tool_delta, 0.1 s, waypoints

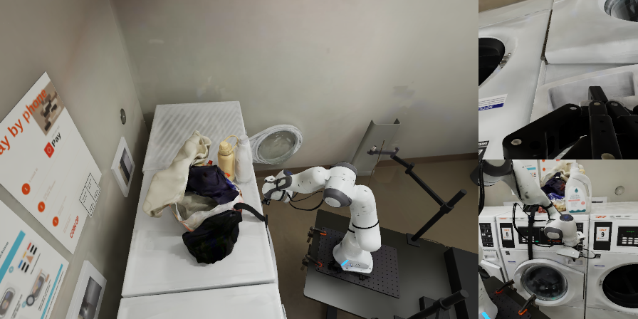R 164 1451 998, -34 94 7, -18 1 -98, 0. Camera 1170, 0 72 69, 100 0 0

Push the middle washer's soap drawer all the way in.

R504496455500499500501
